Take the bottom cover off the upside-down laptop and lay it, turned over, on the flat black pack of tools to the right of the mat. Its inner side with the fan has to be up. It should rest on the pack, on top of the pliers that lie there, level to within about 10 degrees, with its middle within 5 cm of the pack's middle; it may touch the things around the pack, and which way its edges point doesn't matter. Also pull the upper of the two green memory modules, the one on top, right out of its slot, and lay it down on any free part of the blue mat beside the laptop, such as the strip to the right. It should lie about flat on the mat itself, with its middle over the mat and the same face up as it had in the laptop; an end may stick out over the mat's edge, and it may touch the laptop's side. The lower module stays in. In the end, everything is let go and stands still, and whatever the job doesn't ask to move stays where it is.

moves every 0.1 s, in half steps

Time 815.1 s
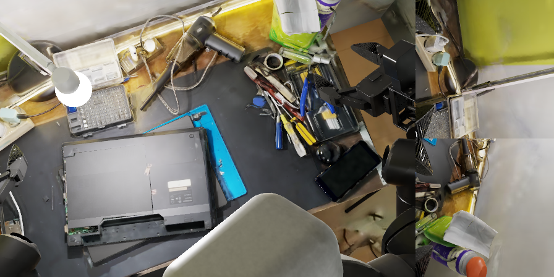C578 R558729339452559565580500560092e591720225 L393731296489559580599500513093e447723193

Le498500499
L500502500e496500494
L500506500499502502500e492498488
L501510498499504504500e489496483
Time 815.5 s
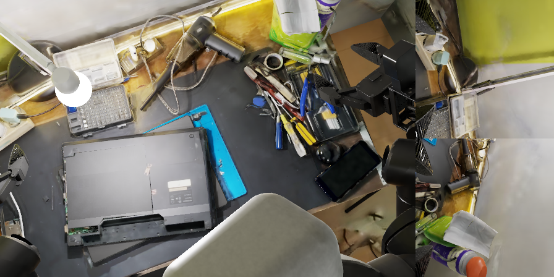C578 R558729339452559565580500560092e591720225 L393731296490559580599501512093e446722192

L501512498496504505500e485496479
L503516499496506505500e480494475
L508518501497508503500e478492470
L510524497497506503500e475490465
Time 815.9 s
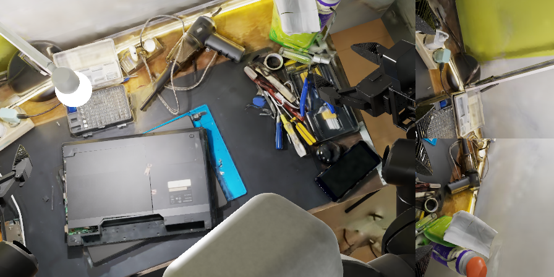C578 R558729339452559565580500560092e591720225 L395734297492559580600503507093e442721187

L510524495496508505500e472486461
L516526493494508504500e470484460
L517526494495508502500e469480460
L523528492496508500500e467478459
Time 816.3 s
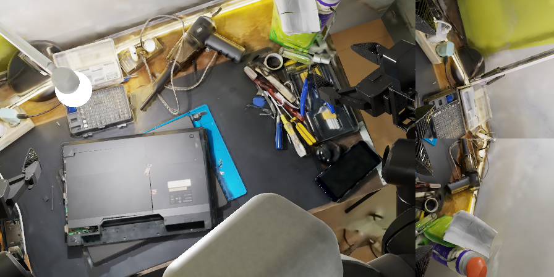C578 R558729339452559565580500560092e591720225 L399738297496561579600505501093e436717179

L524530488494508500500e466474456
L528532483492508499500e463470458
L531532482493506497500e463468458
L535534477493504497500e465466458
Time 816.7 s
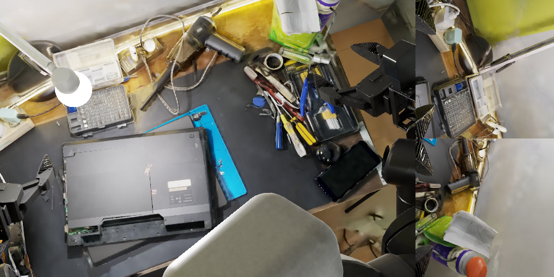C578 R558729339452559565580500560092e591720225 L404743295501564577600503497093e430712172

L536534473491504494500e466462461
L538534468488504493500e464460466
L535534464488502493500e463458468
L537534461488500493500e465456469
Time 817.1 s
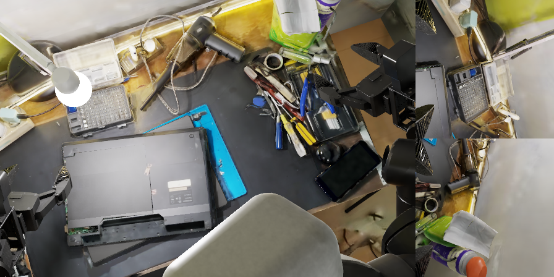C578 R558729339452559565580500560092e591720225 L414750288506569572600496495093e421704164

L535534456484498492500e467456474
L533532453483498489500e467458481
L530528452484496492500e469456481
L529530449481496493500e470456484
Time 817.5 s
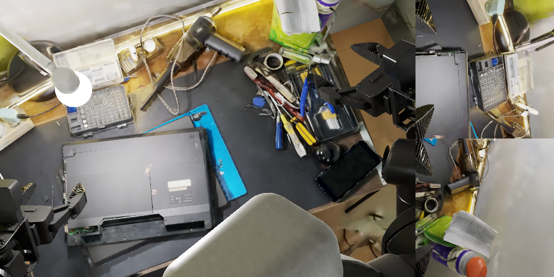C578 R558729339452559565580500560092e591720225 L421755279510576565599488499093e415695160

L529528449481496493500e472460489
L525524452481494493500e475462492
L522522449481494493500e477464493
L519520452483496493500e478466496
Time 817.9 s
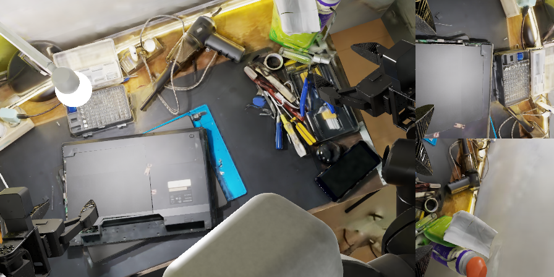C578 R558729339452559565580500560092e591720225 L427760270512583555598482504093e410687158

L516518455483496495500e481470499
L511514461484494496500e482474502
L509510467486496497500e487478501
L507510471488498497500e489482500
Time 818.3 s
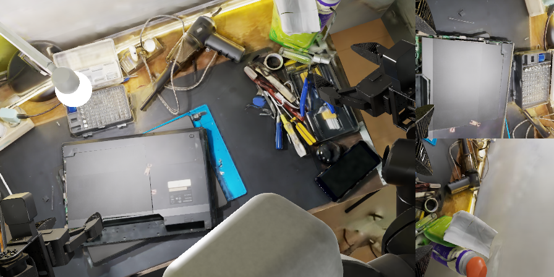C578 R558729339452559565580500560092e591720225 L429762263514587547597480510093e407683158

L504508478492498499500e493486502
L503506486e496492499
L503504493e498496499
hold
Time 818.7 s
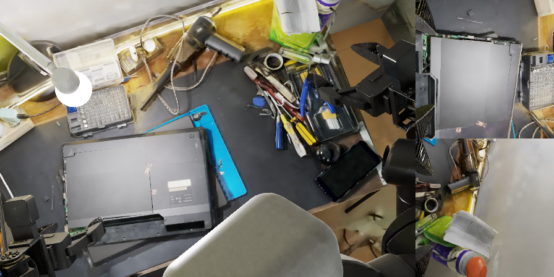C578 R558729339452559565580500560092e591720225 L430763260514589544597479511093e406681158

hold
hold
hold
L482514508500500496460
L466528517500500489460
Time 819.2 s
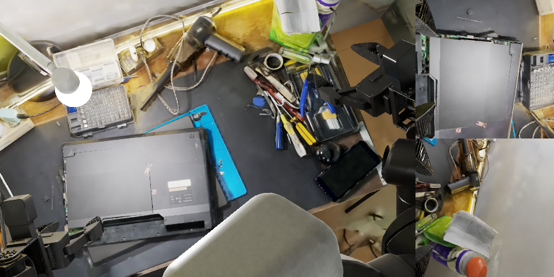C578 R558729339452559565580500560092e591720225 L430763260515588544597478510088e406681159

L458542520501500487460
L462548520501500487474
L474548511500500489489
L484544507501500487500
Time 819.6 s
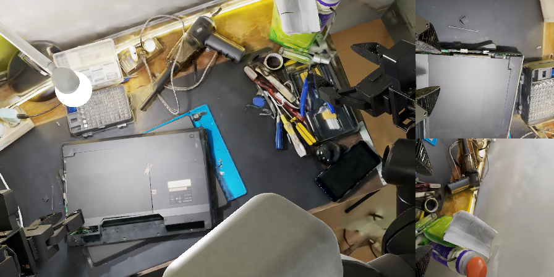C578 R558729339452559565580500560092e591720225 L422773264524586545594469509046e404683163

L499536504501500492500
L504532501
L512518503
L512510503
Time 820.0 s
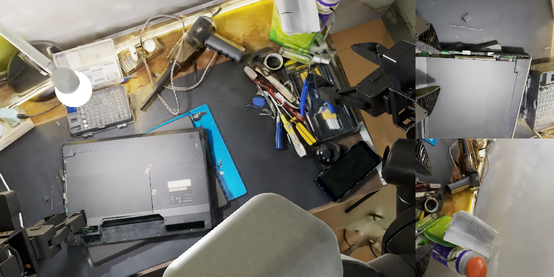C578 R558729339452559565580500560092e591720225 L422778264526585545594467510046e405685164

L509504504
L510502502
L507496503
L507492503
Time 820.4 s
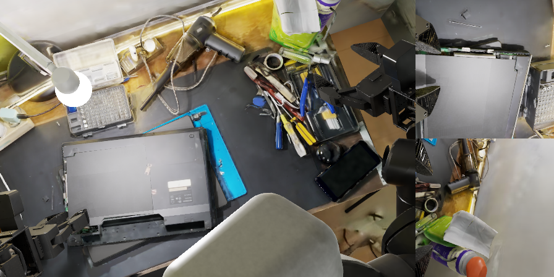C578 R558729339452559565580500560092e591720225 L424779265526585545594467510046e406686164

L506484500
L506478500
L508468501
L509460499
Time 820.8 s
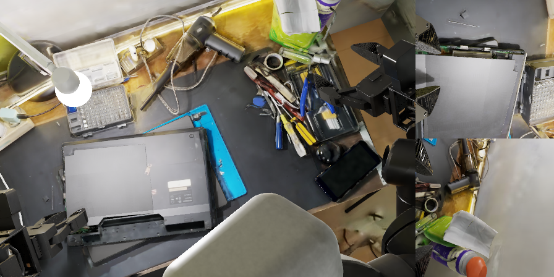C578 R558729339452559565580500560092e591720225 L424774265525586545594467510046e405684164

L514450501
L517444500
L523440502
L529438503
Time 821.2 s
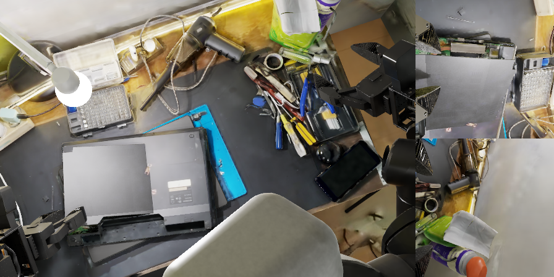C578 R558729339452559565580500560092e591720225 L426762265525586545594467511046e403680163

L535440503
L540442503
L542448502501502481488
L539454500502502467488
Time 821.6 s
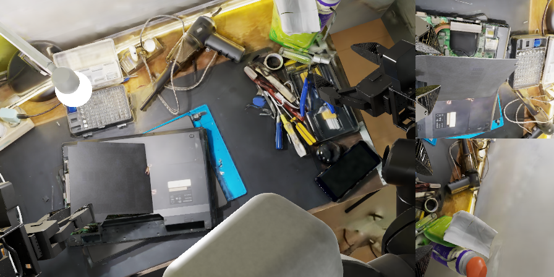C578 R558729339452559565580500560092e591720225 L434751266533583546591459509041e402678162

L527470502503500465479
L528478506503498465484
L523488507502498473479
L515496506502500484486
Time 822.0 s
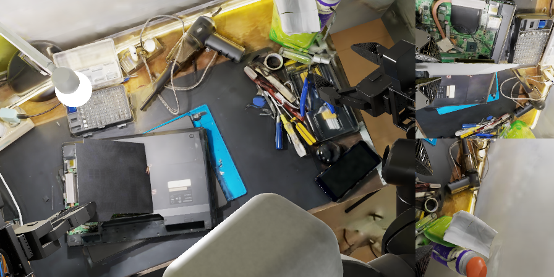C578 R558729339452559565580500560092e591720225 L439747267549573548580441508018e403679162

L516498504503500488491
L512498503502500490500
L504502501500500494492
L496508500499500497493
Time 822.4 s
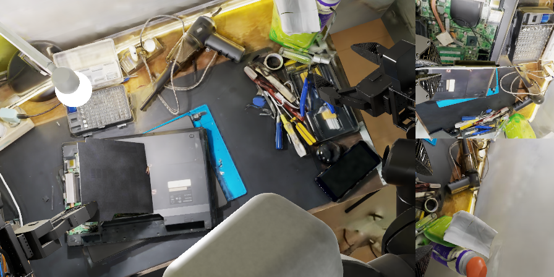C578 R558729339452559565580500560092e591720225 L440747267553570548577436508007e403680163

L497506501500500500490
L500502500500500500495
hold
hold
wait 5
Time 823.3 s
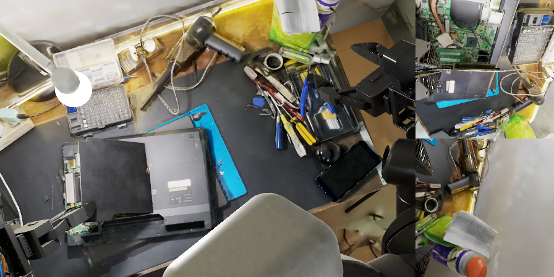C578 R558729339452559565580500560092e591720225 L440748267553570548577436508002e403680163

R495506491502488507460 L504488501506504500498
R491510484504476512460 L507478503513508501498
R498524473501474513460 L514468508522514500498
R495528468501474513467e536478463 L517464511526518499498
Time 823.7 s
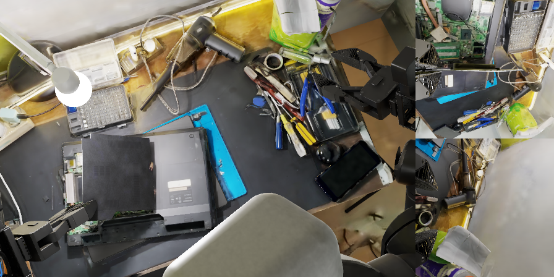C578 R554730335436552556567504574051e592718220 L442744268557565551577436495002e405682161

R490532464501474513481e547472463 L525464514528518500498
R490536460500472511490 L530464516530518501498
R483534457500472511500 L537470516528520500498
R481530460501472513500e539478487 L536474518528520500498
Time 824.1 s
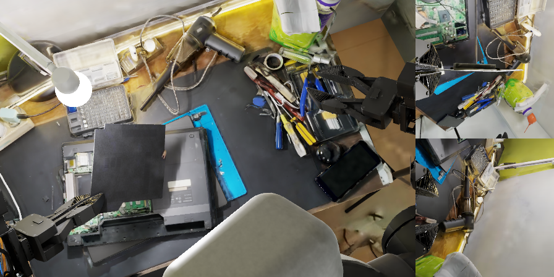C578 R550735327421544542550507586037e598715216 L447737271563554555575441472002e408684159

R476528463503472514500e550476498 L540480518528520500498
R477532461502472511500 L544484519529520498498
R469530460499470513500 L545488518527520498498
R467524463500472515500e529492524 L544490519526520499498
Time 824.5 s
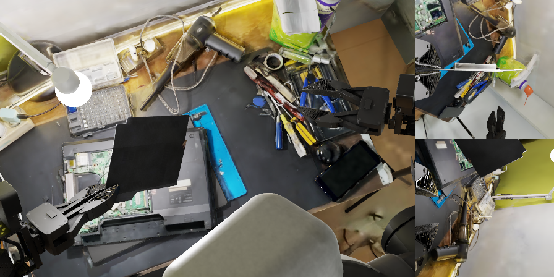C578 R545739320409534525530509595037e605712217 L455734275571543555570449450002e409687160

R463518468503472514500e531492531 L541492521528518500498
R464524465502470511500 L544494519529518498498
R459518467503470514500 L544498519528520500498
R460514471502470516500 L543498521528520500498
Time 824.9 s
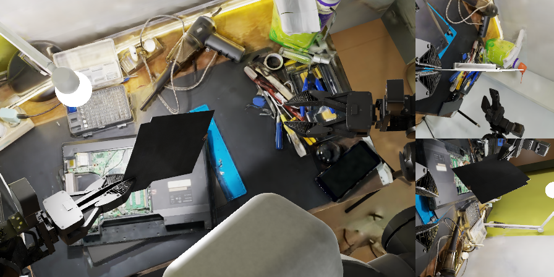C578 R537743312403524505508508599037e607712224 L464734279579533553562462431002e411692163

R457512472502470516500 L543496523529520498498
R456512476503472514500e498510555 L543498521527520498498
R453508477503470514500e499508558 L541500522528520500498
R459508478504472512500 L537500521526516499498
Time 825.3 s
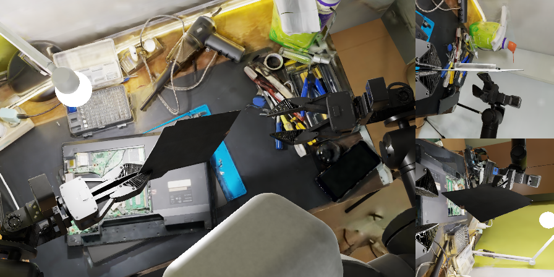C578 R529745307402514485486505599037e606715234 L472734284586523546551478417002e414700169

R472504489503482510500 L525500514516510498498
R476502491502486507500 L520500510513510499498
R476502491502484507500e504498540 L517498511516510502498
R476502491502484507500e508494544 L517498511515510500498
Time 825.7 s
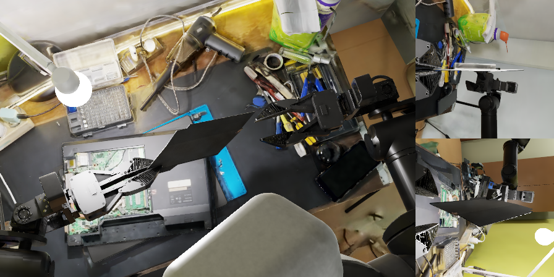C578 R524745305404509475475503597037e604716241 L475734285588519543546486412002e417704173

R484504492500488504500 L514498508511508498498
R490502494500492504500 L506500507506504500498
R490500498 L505498504506506500498
R488500497501496503500e513490522 L505498504511508500498
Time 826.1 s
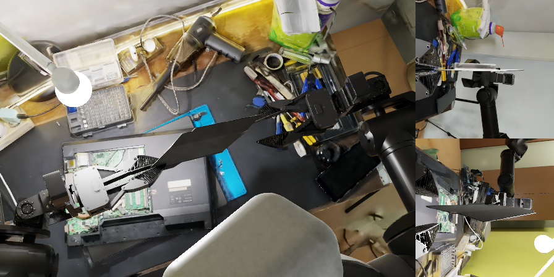C578 R521745304405506469469501595037e604716246 L477734286591515539540493409002e419707177

R487500495501494503500e515488527 L505500504511506500498
R490504492500492500500 L505500504511506500498
R487502495501494503500 L505498504511508500498
R493500497 L503498503509506499498
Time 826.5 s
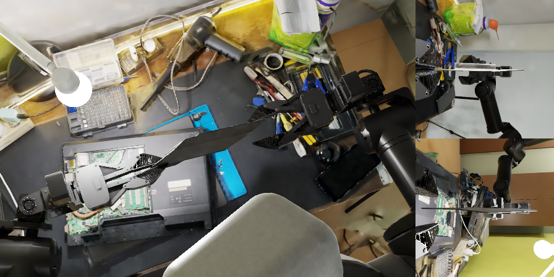C578 R519746303406505466466500594037e605715249 L478734287593513536536499407002e420709179

R494500498e508494514
Re512492513
hold
hold
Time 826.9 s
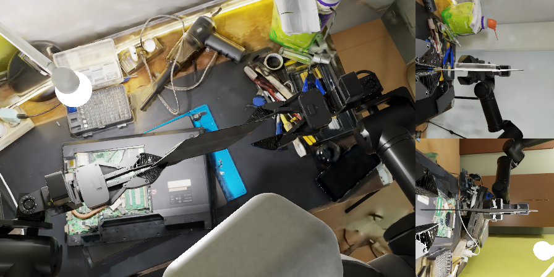C578 R519746302406505465465500594037e606714250 L478734287593512535535500407002e421709180

hold
hold
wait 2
R472500489500498500489
R444502478500498500489
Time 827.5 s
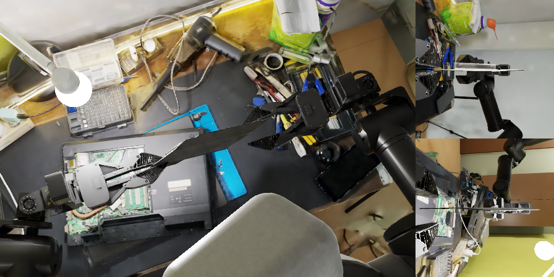C578 R515746302406506465465500594032e605714250 L478734287593512535535501406002e421709180

R458500481499498502492
R468500483499500502485
R463500485500500500487
R472500485500498500476e497502501
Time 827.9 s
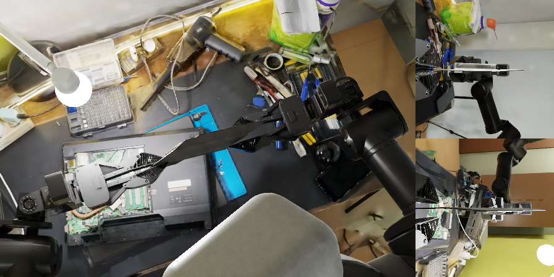C578 R508746298406505465465500594014e603716249 L478734287593512535535501406002e421709180

R490500492500498500482
R500500500500500500491
hold
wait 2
L500500500500500500528
